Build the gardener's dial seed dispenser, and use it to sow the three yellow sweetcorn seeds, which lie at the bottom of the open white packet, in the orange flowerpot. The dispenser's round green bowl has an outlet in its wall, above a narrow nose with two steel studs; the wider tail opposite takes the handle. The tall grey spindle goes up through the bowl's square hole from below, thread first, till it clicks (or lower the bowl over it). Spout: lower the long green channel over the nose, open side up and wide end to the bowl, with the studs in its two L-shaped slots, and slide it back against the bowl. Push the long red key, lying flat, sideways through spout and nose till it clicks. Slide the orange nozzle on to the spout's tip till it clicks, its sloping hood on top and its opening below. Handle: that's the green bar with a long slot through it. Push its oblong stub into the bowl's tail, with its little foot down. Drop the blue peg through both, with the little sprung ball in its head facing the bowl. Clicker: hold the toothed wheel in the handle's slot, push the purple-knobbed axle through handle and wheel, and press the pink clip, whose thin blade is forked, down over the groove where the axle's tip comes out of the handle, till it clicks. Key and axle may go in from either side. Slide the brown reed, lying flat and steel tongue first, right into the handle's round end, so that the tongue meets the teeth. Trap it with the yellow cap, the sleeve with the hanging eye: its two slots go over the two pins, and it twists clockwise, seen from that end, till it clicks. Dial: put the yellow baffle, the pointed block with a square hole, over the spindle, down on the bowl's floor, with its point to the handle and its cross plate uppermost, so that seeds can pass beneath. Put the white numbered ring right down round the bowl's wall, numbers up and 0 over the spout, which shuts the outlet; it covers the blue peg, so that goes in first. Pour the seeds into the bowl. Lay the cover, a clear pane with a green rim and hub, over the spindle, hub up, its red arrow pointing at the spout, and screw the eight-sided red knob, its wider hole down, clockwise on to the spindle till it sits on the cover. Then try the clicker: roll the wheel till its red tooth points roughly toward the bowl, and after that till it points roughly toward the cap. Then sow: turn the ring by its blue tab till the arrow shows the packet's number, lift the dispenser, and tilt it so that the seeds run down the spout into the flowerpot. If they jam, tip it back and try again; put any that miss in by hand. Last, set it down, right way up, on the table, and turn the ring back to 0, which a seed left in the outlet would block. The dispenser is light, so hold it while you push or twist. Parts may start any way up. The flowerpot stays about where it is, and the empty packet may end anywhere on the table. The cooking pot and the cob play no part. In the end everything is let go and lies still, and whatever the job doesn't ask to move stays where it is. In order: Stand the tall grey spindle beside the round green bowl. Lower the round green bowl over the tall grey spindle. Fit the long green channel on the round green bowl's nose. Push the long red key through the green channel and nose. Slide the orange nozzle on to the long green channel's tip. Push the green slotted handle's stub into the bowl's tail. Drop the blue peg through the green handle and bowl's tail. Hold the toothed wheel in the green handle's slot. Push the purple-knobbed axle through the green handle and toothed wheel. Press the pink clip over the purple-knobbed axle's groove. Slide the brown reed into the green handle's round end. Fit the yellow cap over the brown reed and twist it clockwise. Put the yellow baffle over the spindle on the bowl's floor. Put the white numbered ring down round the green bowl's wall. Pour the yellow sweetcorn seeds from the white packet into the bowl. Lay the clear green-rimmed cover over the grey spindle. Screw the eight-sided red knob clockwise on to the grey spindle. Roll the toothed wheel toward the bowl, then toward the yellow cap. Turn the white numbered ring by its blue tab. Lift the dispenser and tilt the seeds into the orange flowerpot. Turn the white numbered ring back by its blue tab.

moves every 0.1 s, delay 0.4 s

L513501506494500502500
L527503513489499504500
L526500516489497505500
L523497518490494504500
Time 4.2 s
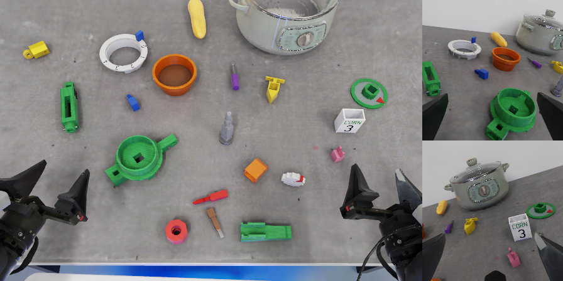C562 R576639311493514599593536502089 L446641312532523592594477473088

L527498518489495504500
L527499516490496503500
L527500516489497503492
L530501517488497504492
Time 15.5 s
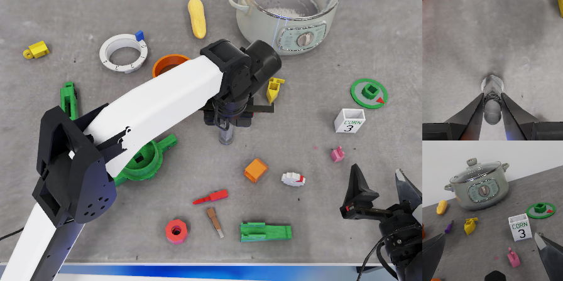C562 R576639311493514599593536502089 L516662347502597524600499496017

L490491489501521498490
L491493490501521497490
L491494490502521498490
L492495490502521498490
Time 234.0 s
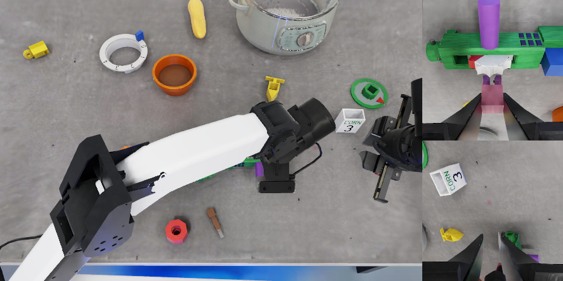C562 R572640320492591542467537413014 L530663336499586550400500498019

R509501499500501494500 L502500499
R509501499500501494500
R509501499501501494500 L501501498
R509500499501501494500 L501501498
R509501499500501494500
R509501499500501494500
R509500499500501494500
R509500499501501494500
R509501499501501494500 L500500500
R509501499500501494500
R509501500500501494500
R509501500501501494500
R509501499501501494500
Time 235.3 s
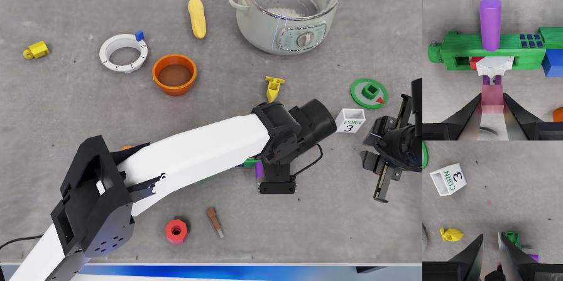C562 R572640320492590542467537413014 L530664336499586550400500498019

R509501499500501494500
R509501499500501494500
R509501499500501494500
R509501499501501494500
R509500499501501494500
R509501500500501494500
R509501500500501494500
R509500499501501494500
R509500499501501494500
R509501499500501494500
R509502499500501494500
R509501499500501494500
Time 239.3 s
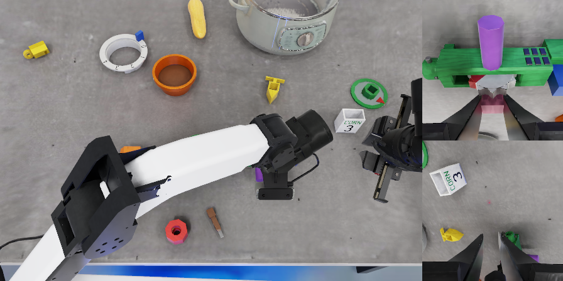C562 R572640320492591542467537413014 L531669335499585552400500499019

R509501499500501494500 L500500498
R509500499501501494500 L500500498
R509500499501501494500 L500500498
R509501499500501494500
R509501499500501494500
R509501499500501494500
R509501499500501494500
R509500499501501494500
R509500499501501494500
R509501499500501494500
R509501499500501494500
R509501499500501494500
R509501499500501494500
R509501499500501494500
R509500499501501494500
R509500499501501494500
R507501499500500495500
R506502499500500496500
R506501499500500496500
R506501499500500496500
R506501499500500496500 L500500501
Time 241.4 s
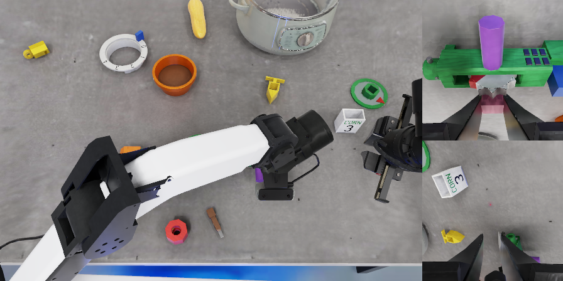C562 R572640320493590542467538413014 L531669335499586552400500499019

R506501499500500496500 L500500501500500500514
R506501499500500496500 L500500501500500500510
R506501499500500496500 L500500501500500500507
R505501499500501497500 L499499502
R503501499 L499499503
L499499503
R493504497499493496500 L499486496
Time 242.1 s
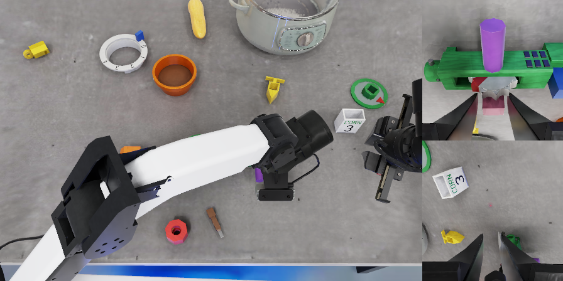C562 R573640320494590542468538413014 L531669335500586551400500499029

R485506495498487493500 L498472489502498500500
R488505496499489494500 L499474490
R490505496499490494500 L495472495502496497500
R489505496499488494500 L487470499501493497500
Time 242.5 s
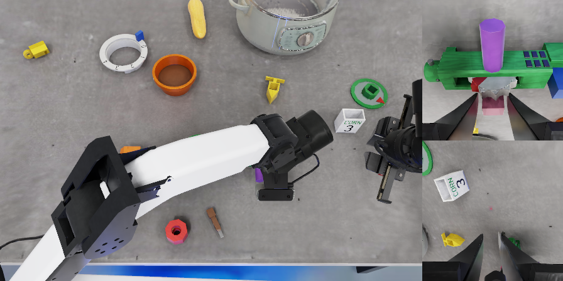C562 R573641320496591542470539413014 L531669334499586551400500499028

R487505496499487494500 L486465500501492496500
R486506495498485493500 L479470500501489493500
R483507494498483492500 L470477499500485491500
R488505496498488494500 L476485502500488493500
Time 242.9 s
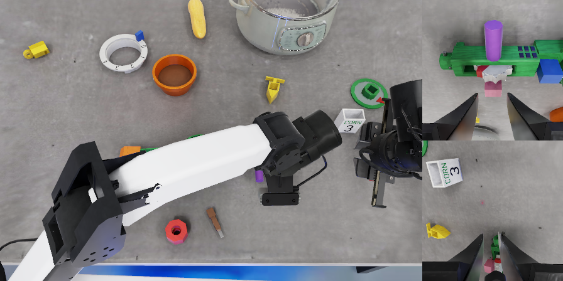C562 R568642319496592540485539409014 L530660330500586550400502497028

R488505496499488494500 L476490502500487491500
R484506494499484493500 L469494499499485490500
R480507494498481492500 L463492500500482488500
R480508494498480492500 L464492500501482487500
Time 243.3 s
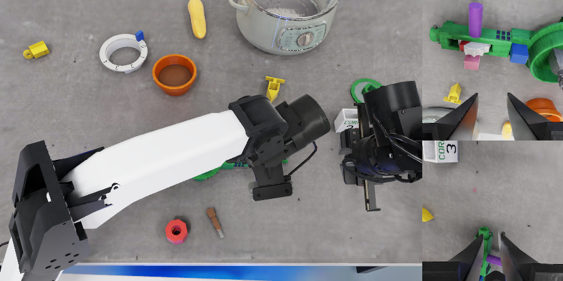C562 R563645317496593537506537407014 L522649328500587550402510484028

R481507494498480492500 L464495500500482487500
R481506494499480492500 L464495500499481486500
R480506494499480492500 L464494500499481486500
R480506495499480493500 L464494500499481487500
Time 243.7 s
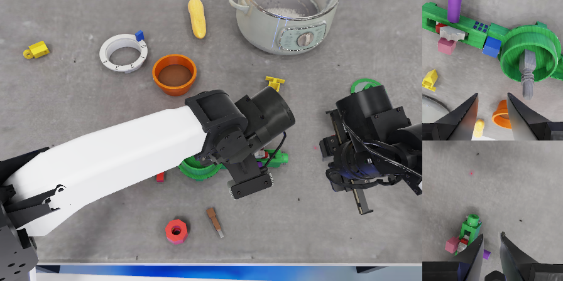C562 R556647314496594533528533410014 L510647327501588548408520466028

R480506495498480493500 L464494500499481487500
R480506495498479493500 L463495499499481487500
R480506494499479494506 L464495499499482487500
R480506494499479494506 L465495499499482488500
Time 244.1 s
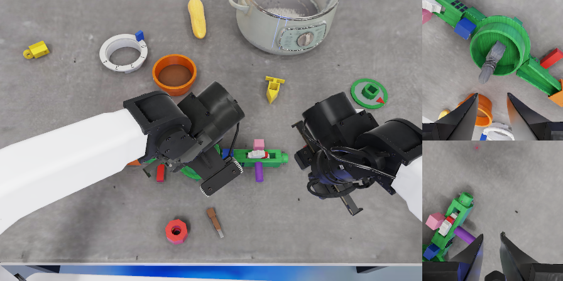C562 R549650312496596529553527419014 L495646325504589546422531446028

R479506495499479494505 L464494499499481488500
R479507495499479495500 L463494499499481488500
R480507495499480495500 L463494499498482488500
R479506496499479495500 L463495498498482489500
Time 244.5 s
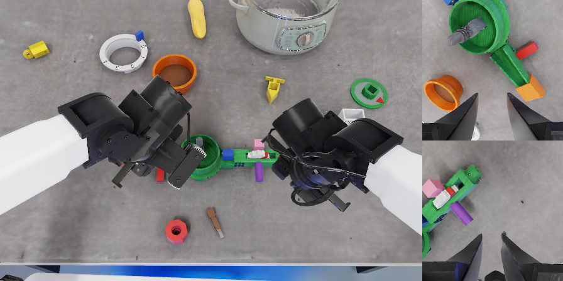C562 R541653309496597525574519435018 L481645323506590544441539429028

R478506496499479496500 L463495497498482489500
R478506495498479496500 L463495497498482489500
R478507494498479496500 L463495497497482489500
R478507493498478497500 L463495497497482489500
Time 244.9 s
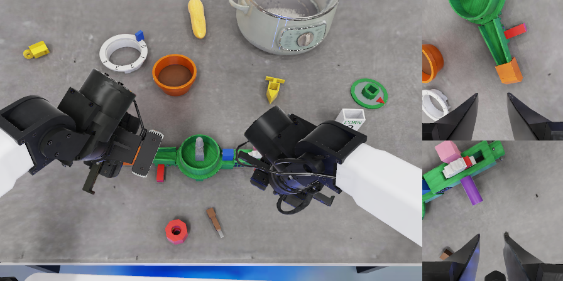C562 R534656307497598521589512456021 L467644322509590543466543416028

R478507493498478497506 L477496498499489493500
R477506494498479497506 L492497500500496497500
R477507493497479497505 L500498502
R478507493497478498500 L499497503
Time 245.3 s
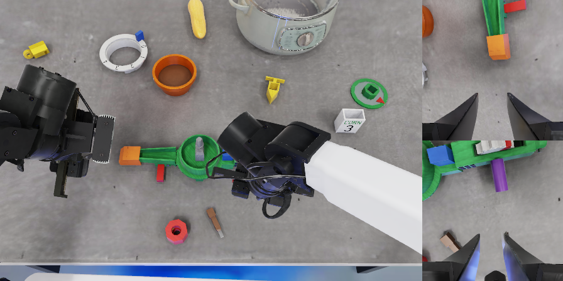C562 R527658306497598518597507478021 L455643320511591541488542410028

R479507493497479498500 L499496503
R482506494498482498500 L499496503
R485505494498486499500 L499496503
R491503496499492500500 L499496503
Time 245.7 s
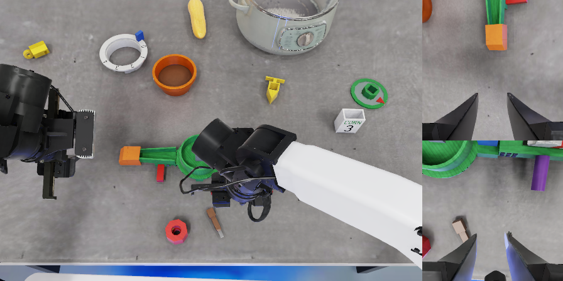C562 R519661304497599514600503504027 L449642319513591539499539408028

R492502497499493500500 L499496503
R491502498499493500500 L499496503
R491503497498492499500 L499497503
R491503496498492499500 L499498502
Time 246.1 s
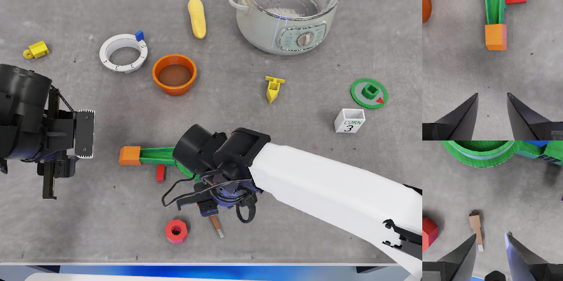C562 R513663302496599511596501526028 L449643319513591539499539408028

R491503496498492500500
R492503496499493500500
R494502498499496500500
R496501498
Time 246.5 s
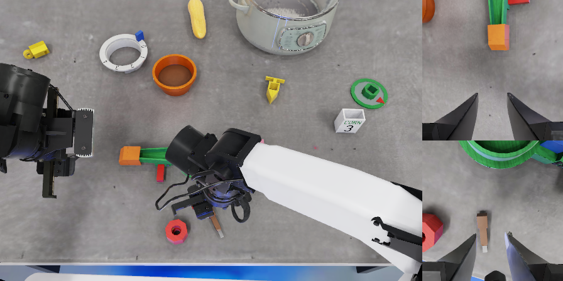C562 R510664302496600509594500535028 L449642320513591540500540408028

R498500499
R498500499
R498500499
R498501499
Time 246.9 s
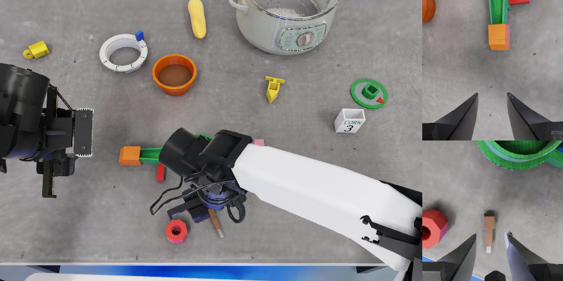C562 R508665301496600508591500542028 L449642320513591540500541409028

R498501498
R498501498
R498501498
R498501499
R499501499
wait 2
R498510500
R498518500
R498519501
R497515502
R497513503
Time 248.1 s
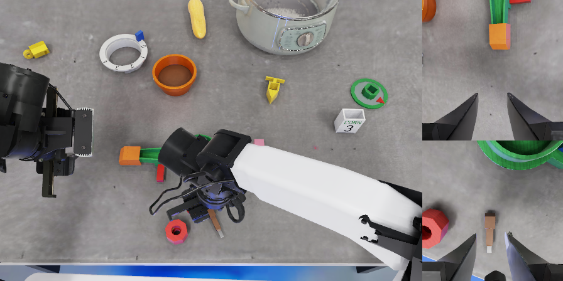C562 R508665301496600507591500542028 L449642320513591540500541409028

R498512502
R499510501
R499507501
R499507501
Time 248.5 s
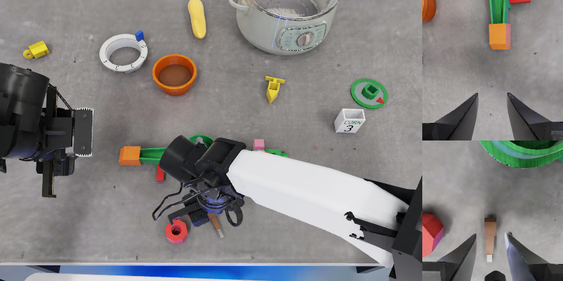C562 R508671301497600507591500542028 L449642320513591540500541409028

R499508501
R499509501
R499508501
R499505501500499501473
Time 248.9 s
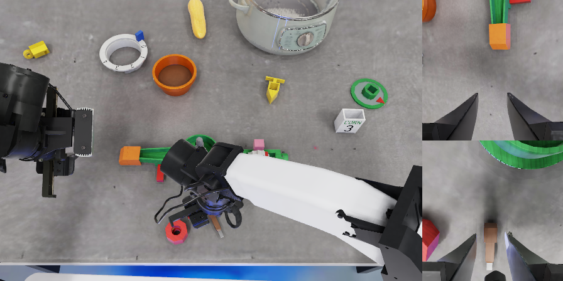C562 R508675301497600507591500542028 L449642320513591540500541409028

R499502501500499501473
R499501501500500500485
R499501501500500500488
R499501501500500500488
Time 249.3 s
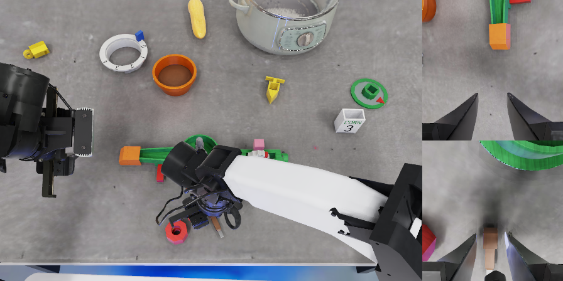C562 R508677301497600507591500542022 L449642320513591540500541409028

R499501500500500500488
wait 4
R500486500
R501471500
R502474499
R509479502499507500490 L514506502498496495500
R515482504498513500490 L528511505497493491500
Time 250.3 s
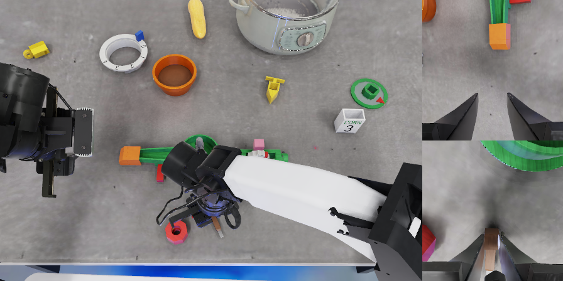C562 R508677301496600507590500543013 L449642320513591540500541409028

R514483506499513500490 L527511504497493491500
R514489506499514501490 L528512503496492490500
R517495507498517501490 L533513504495491489500
R515497507499515501490 L529513503495493490500
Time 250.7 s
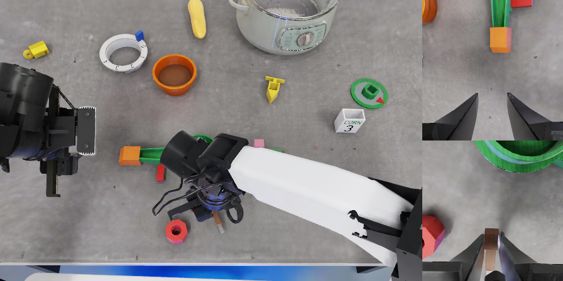C562 R509668302496600507592501539013 L452642321514591540503540408028

R515498506499515500490 L529512503495492490520
R516498507498516500490 L533513504494491489520
R515498507499514500490 L529511503494493491511
R515498506499515501490 L530510504495492490518
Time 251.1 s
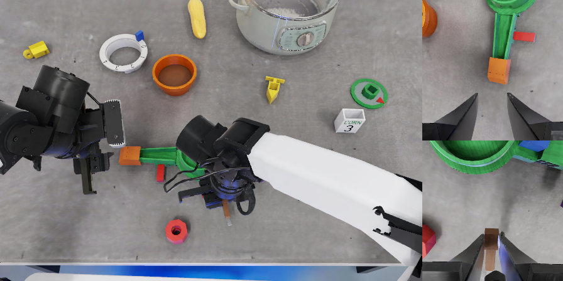C562 R513665305496600507597502524013 L462646322520590538515535408028

R517499506499517501490 L534510506495491489517
R515499507499515501490 L530510504495493491510
R514499507499515501490 L530509505494493491518
R516499507499516501490 L534511505493492490517
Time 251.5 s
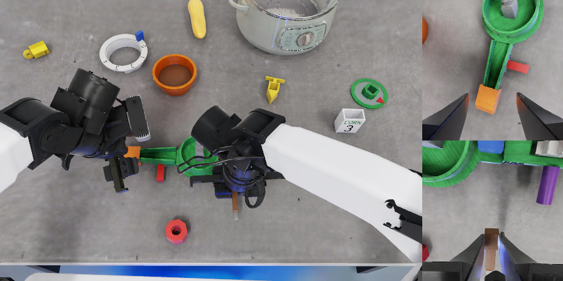C562 R518664307497600506600503506013 L472651323526591534527526408047

R514499507499514500490 L529509504495493491509
R514499507499515500490 L529510504494493491508
R516498508499517501490 L534511505493492490507
R515498506499514501490 L530509504494494491500
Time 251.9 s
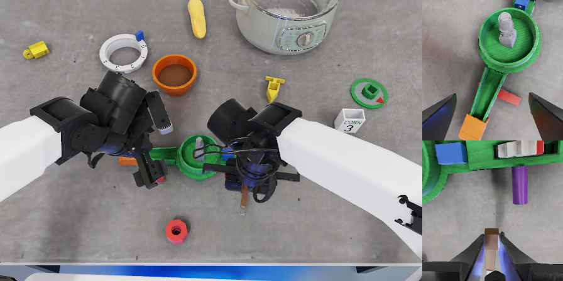C562 R524664310497600505599503485013 L484655325533589530540516410076

R516499506499516500490 L515505501497496495500
R519499507498519500490 L506499501
R523499510498522500490 L503500500
R523499509498522501490
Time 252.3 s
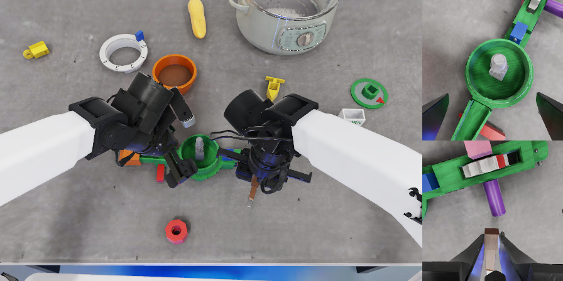C562 R530664313498600505594504467013 L495660327540588526550503413087

R522499509498522501490
R522499509499522500490
R522499509499522500490
R522499509499522500490
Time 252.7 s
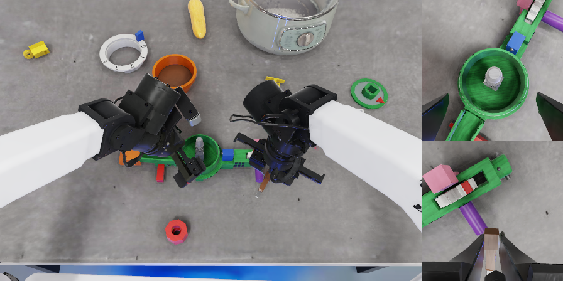C562 R536664317498600504584504446013 L498660327542587526552500415087

R523499510498523500490
R522499509498523500490
R522499509498522500490
R522500509498522500490
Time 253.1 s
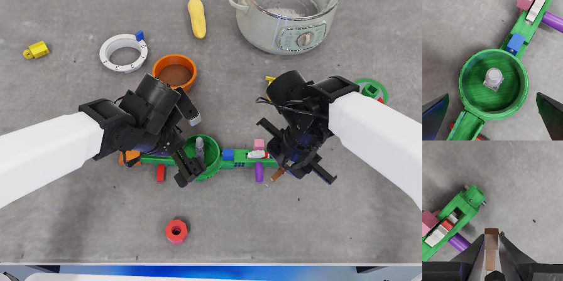C562 R543664320499600504569504428013 L498660328542587526552500415087

R522502510498522500490
R522503509498522500490
R520506508499521499490
R517508507499519499490
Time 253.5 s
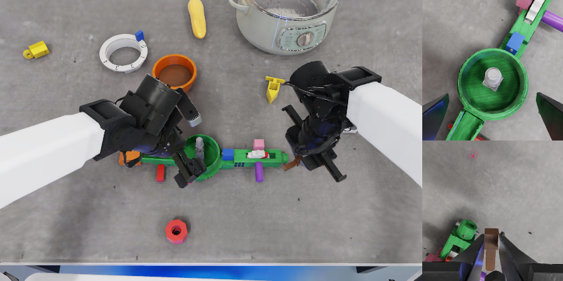C562 R552664325499600503543503410013 L498660327542587526552500415087

R514508506499515499490
R508509504499511499490
R502509502500507500490
R499509501500505500490
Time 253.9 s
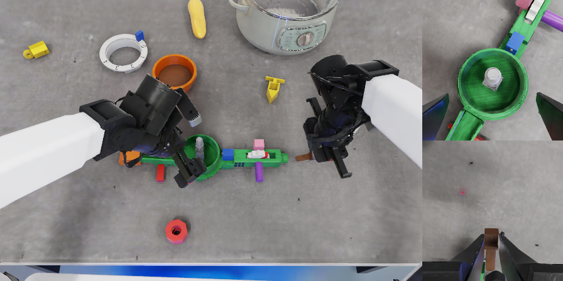C562 R559666329500600501518501402013 L498660327542587526552500415087

R499508500500504500490
R499508499499503500490
R499508499499503499490
R498507499499503499490
